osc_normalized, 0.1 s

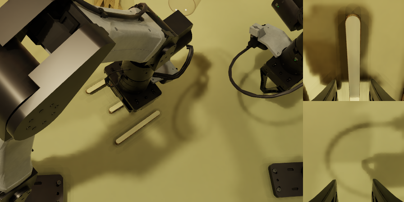R 195 -221 73, -1 -1 -100, 57 -82 0, 39. L 185 82 13, 0 0 -100, -85 -53 0, 37. Camera -112 201 711, 38 -22 -90, -9 -98 20

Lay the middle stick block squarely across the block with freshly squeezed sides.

[0.000, 0.000, 0.000, 0.000, 0.000, 0.000, 0.19, 0.002, 0.000, 0.002, 0.000, 0.000, 0.000, 0.33]
